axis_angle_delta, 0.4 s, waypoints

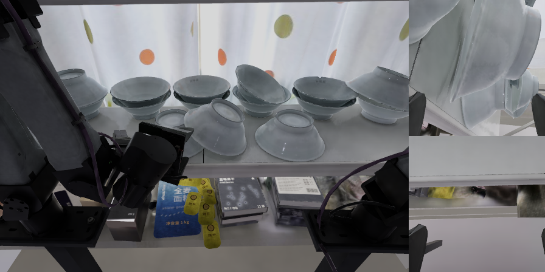R 106 -591 229, 84 -2 -55, 0 -100 3, 87. L 164 50 85, 96 -21 -16, 12 -19 97, 80. Camera -241 -10 408, 81 3 -59, 3 -100 -1

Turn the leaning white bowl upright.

right position: 0.0 0.0 0.0
left position: 0.0 -0.3 0.6; rotation: -0.62 -0.61 0.49 1.5; gripper: 7.9
